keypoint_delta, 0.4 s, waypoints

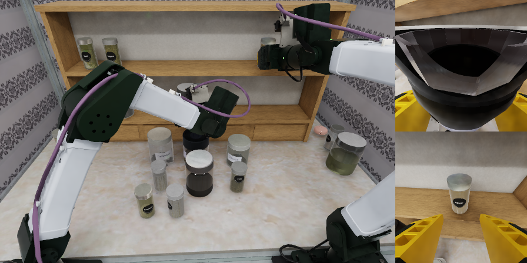R 226 200 672, -9 30 95, 100 -1 9, 62. L -29 368 663, -42 20 89, 91 6 42, 78. Camera 530, 0 57 82, 100 0 0

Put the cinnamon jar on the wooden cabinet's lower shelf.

R501500501493500498502500500 L498507532469496484541504519
